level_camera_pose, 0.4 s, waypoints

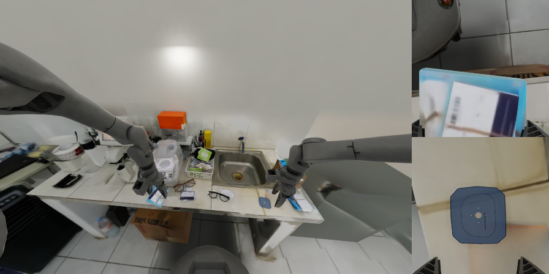R 396 649 355, 0 100 0, 28 0 96, 67. L -274 639 374, -1 100 1, -98 -1 19, 86. Base. Camera 712, 0 55 84, 100 0 0
R599662339500600500528500596067 L431660344499600501402499519086 B500500500

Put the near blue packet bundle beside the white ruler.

R599662339500600500528500596068 L397662354500600500402500518082
